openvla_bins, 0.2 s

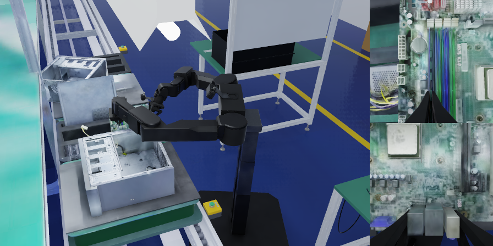R -191 -43 1991, -43 85 30, -25 -44 86, 53. L -360 -2 1897, -17 60 78, 97 -5 24, 3. Base. Camera 1177, 0 -83 -56

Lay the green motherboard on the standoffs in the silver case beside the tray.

129 103 108 135 133 125 29 128 108 113 135 132 124 0 128 128 128
